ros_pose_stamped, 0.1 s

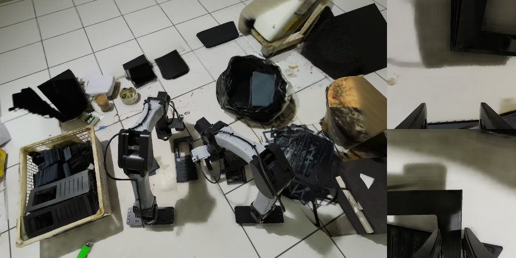R 245 -46 68, -2 -1 -100, 94 33 -2, 20. L 361 182 70, -4 0 -100, -97 -23 4, 45. Camera -85 28 963, 47 1 -88, -1 -100 -2
right_pose: {position: {x: 0.2452, y: -0.0459, z: 0.0685}, orientation: {x: -0.580, y: -0.814, z: 0.008, w: 0.003}}
right_gripper: {position: 0.0203}
left_pose: {position: {x: 0.3615, y: 0.1818, z: 0.0699}, orientation: {x: 0.783, y: -0.621, z: -0.018, w: 0.012}}
left_gripper: {position: 0.0446}

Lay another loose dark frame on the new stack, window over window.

right_pose: {position: {x: 0.2618, y: -0.0276, z: 0.0753}, orientation: {x: -0.678, y: -0.735, z: 0.000, w: 0.000}}
right_gripper: {position: 0.0066}
left_pose: {position: {x: 0.3633, y: 0.2049, z: 0.0842}, orientation: {x: 0.794, y: -0.608, z: -0.005, w: 0.001}}
left_gripper: {position: 0.0448}
